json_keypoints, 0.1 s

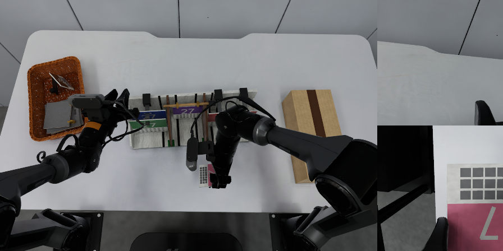R 150 -79 121, -33 10 -94, 94 -4 -33, 71. L 348 188 219, 93 -21 -31, -13 -96 26, 29. Camera -5 3 877, 37 -1 -93, 0 -100 1
{"right": {"points": [189.2, -91.0, 233.4, 106.9, -77.9, 135.8, 192.7, -81.1, 105.5]}, "left": {"points": [236.8, 212.8, 256.0, 345.0, 164.2, 225.7, 351.4, 211.1, 212.8]}}

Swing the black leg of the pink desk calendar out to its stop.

{"right": {"points": [180.5, -82.8, 224.6, 128.0, -90.4, 114.0, 176.9, -85.6, 102.0]}, "left": {"points": [236.8, 212.8, 256.2, 345.0, 164.0, 225.8, 351.4, 211.4, 212.8]}}
